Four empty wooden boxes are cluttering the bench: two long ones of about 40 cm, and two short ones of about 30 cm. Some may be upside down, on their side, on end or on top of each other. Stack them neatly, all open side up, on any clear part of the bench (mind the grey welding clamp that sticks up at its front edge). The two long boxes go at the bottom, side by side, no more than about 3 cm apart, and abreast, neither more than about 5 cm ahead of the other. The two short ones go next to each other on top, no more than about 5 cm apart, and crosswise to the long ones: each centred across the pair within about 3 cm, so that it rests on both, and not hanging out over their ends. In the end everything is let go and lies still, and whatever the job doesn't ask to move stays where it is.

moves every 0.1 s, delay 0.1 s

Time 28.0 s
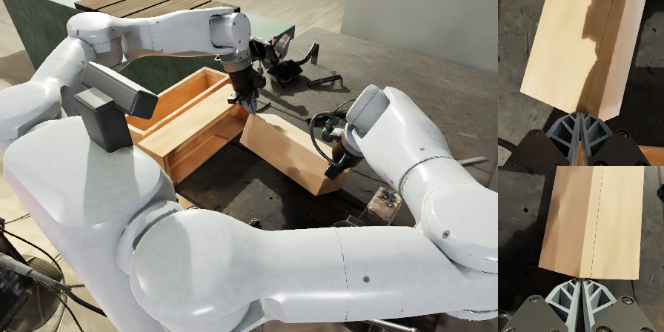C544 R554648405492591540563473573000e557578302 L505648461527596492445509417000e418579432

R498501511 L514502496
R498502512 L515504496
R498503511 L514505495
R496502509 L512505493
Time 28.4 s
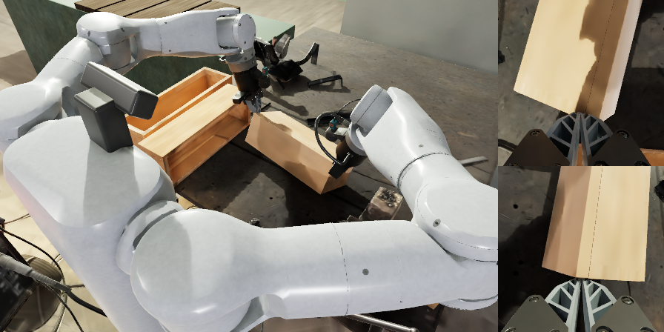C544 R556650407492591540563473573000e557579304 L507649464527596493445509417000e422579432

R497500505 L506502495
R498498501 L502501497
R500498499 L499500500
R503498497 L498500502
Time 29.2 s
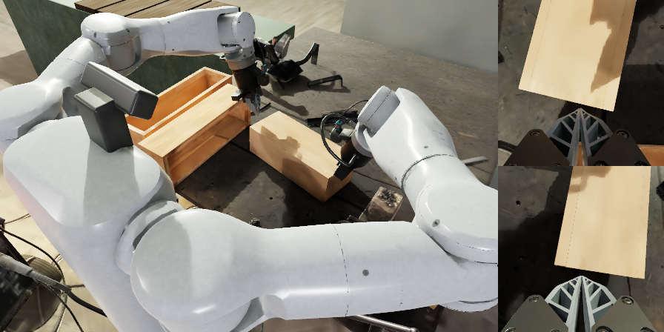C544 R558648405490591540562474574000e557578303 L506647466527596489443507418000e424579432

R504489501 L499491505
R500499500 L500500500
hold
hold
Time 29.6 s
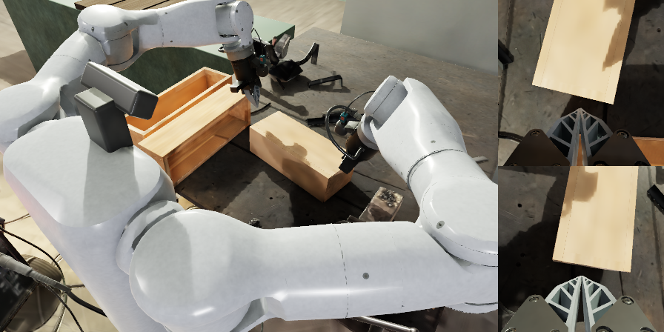C544 R559643405490591541562473574000e557577302 L506643467528596490443508418000e423576432

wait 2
L499506500501500499500e496502501
L497519499502501496500e485509503
L493535496502501492500e472518504
L490543491502500490500e463523504
L489539487502500489500e461522501
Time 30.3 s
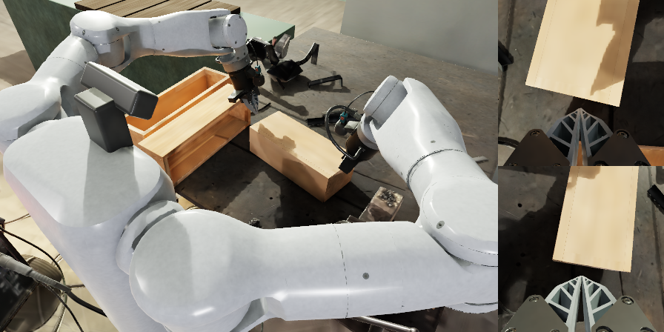C544 R559643405491591541561473574000e557577302 L505652467536593494444516419000e417580432

L491530485501500490500e465518499
L493518489500499493500e476511498
L496508494499500497500e489505499
L499501498
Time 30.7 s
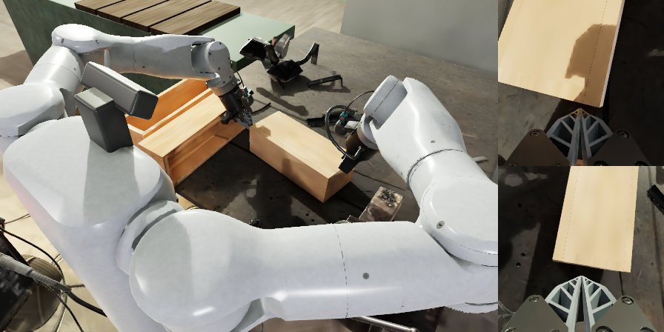C544 R559643405490591541561473574000e557577302 L502662463547588495446524419000e405586432

hold
hold
hold
R501503500501500499500e500501498
R502511500503501496500e501506494
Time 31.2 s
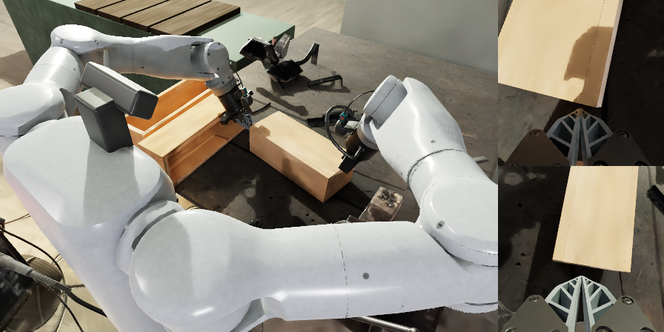C544 R559643405491591541561472574000e557577302 L502662463547588495446524419000e405586432

R502523500506502494500e502511489
R499532498508501493500e502516485
R497535495508501492500e501518482
R493534492509501492500e500518480
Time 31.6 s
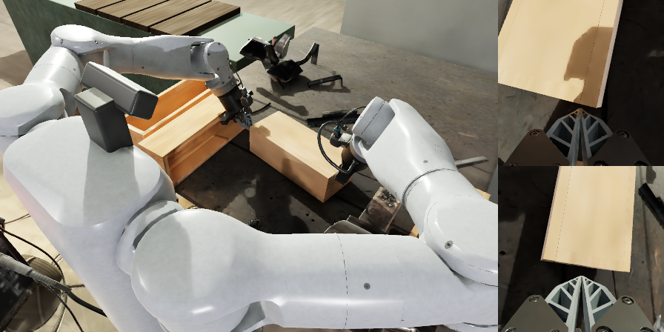C544 R561652407503585552558456568000e558581297 L502662463547588495446524419000e405586432

R489528492510501493500e499516479
R488522491509501495500e499514481
R488515492508500496500e498511484
R492510493505500498500e499507489
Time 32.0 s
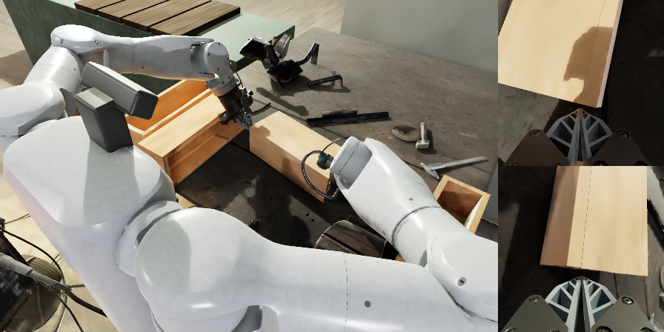C544 R557659405511577563554442561000e557586291 L502662463547588495446524419000e405586432

R496507495e499503495
R499503498
R499502499
R500502499
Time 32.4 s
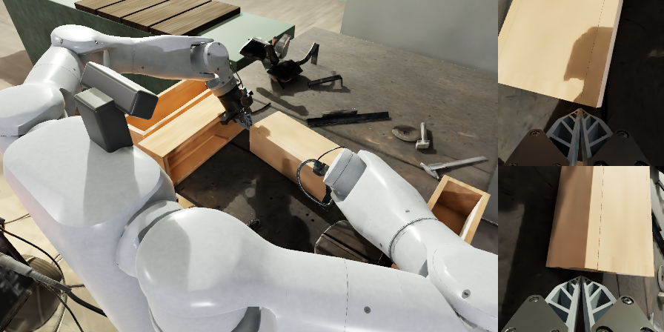C544 R556661404511575566554440559000e557588288 L502662463547588495446524419000e405586432

R500502499
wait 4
R496500504 L503500496
R491500508 L507499491501499500500
R488499509 L509499489
R491497507 L507498491
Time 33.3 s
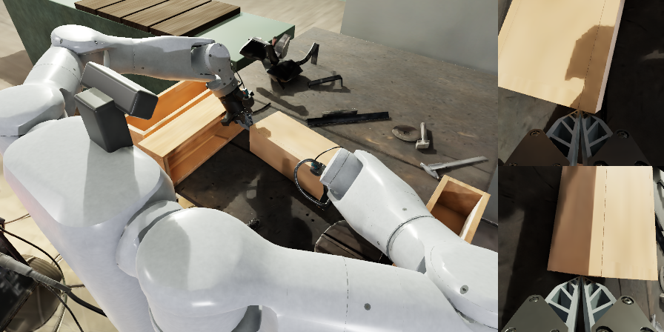C544 R554661405512575565554440559000e557588290 L504662461547588497447525419000e405586432

R493496505 L504497494
R494490505 L505491494
R494484506 L506485495
R496476507499498502500 L508477498498502499500
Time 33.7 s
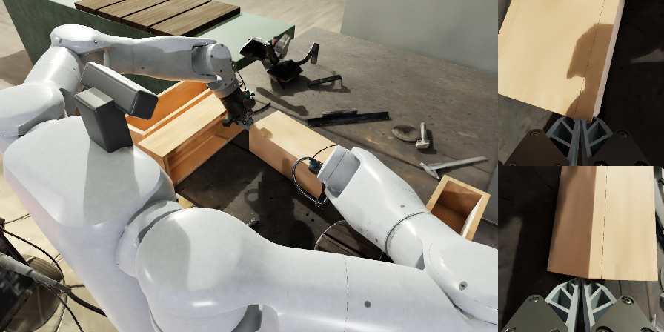C544 R554661405513576564555441559000e557588291 L503661461546589497448524418000e405585432

R498472508497498505500 L509473499497503499500
R501470511495498508500 L511472500496503500500
R502471511494498511500 L511474500495503502500
R502473512492498512500 L512477501495504502500
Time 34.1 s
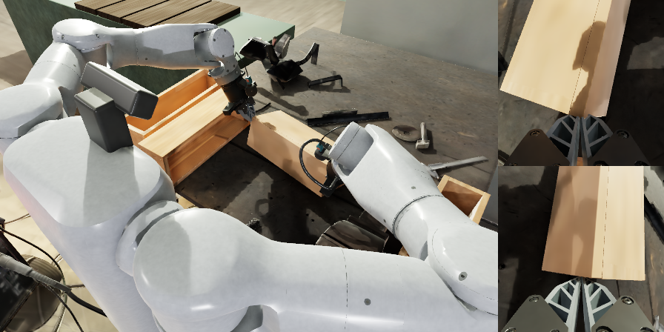C544 R555653406504582557560452564000e558584294 L504653462543590492446519418000e408583433

R503476511491498513500 L512479501494504502500
R501479512491498514500 L510483501494504502500
R501482511491499514500 L510486500494504503500
R500484511490499514500 L509488500493503503500
